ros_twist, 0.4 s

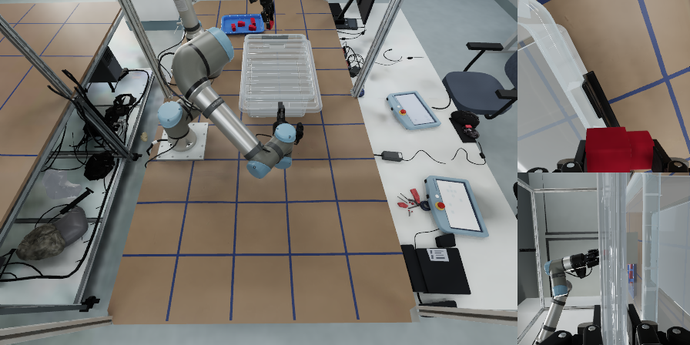R 518 -343 235, 2 100 0, 0 0 -100, 23. L 491 371 227, 22 -10 -97, 40 91 0, 56. Camera 424 -1124 1007, -1 48 -87, 100 0 -1

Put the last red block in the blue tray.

right_twist: {linear: {x: 0.003, y: 0.225, z: -0.011}, angular: {x: -0.04, y: 0.00, z: 0.01}}
right_gripper: {position: 0.000}
left_twist: {linear: {x: -0.141, y: 0.229, z: -0.022}, angular: {x: 0.00, y: 0.00, z: -0.31}}
left_gripper: {position: 0.016}
